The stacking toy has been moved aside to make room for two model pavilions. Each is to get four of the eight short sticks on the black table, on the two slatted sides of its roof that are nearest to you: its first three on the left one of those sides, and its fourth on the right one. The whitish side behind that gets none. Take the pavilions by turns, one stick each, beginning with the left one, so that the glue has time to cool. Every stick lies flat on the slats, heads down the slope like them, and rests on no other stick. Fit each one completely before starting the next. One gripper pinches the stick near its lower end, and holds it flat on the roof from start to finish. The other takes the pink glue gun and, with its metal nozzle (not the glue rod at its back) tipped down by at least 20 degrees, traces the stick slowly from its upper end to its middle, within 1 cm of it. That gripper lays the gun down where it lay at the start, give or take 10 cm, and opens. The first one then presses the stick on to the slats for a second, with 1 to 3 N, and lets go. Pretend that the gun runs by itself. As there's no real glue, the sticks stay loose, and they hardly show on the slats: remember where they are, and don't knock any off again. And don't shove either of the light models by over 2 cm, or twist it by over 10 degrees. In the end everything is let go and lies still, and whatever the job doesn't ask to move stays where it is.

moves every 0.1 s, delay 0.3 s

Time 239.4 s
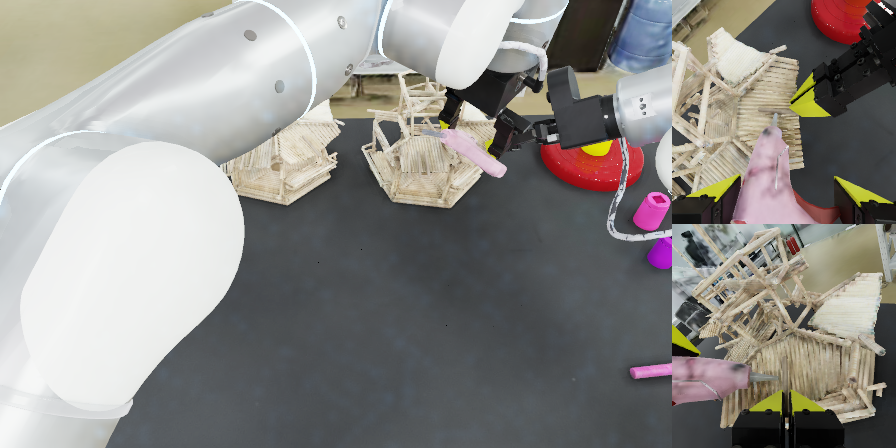C548 R558646421419552526555554563003e668601296 L547635409498598521573516433066e465557303

L504499497
L504499497
L503499498
L502499499
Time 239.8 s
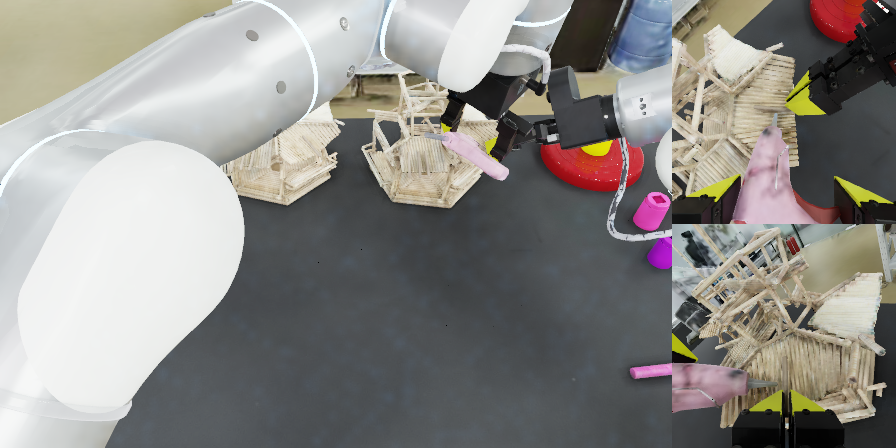C548 R558646421419552526555554563003e668601296 L548635408498598521573516434066e465556303

L502499499
L501499499
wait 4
L495495500
L489489501500502500490
L478481497501502499490
L469476492502502498490
